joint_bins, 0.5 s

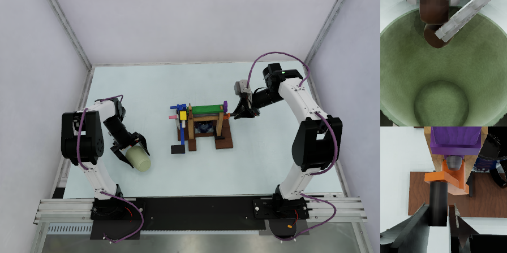R joints 6 102 87 -72 -59 -87, 317 -148 179, -6 86 -51, 100 7 0, 13. L joints 3 107 64 -74 20 -35, 190 237 60, -42 -36 -83, 67 -74 -1, 73. Camera -185 7 961, 50 2 -87, 0 -100 -3

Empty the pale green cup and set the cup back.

128 128 128 128 128 128 0 127 128 128 129 127 127 147
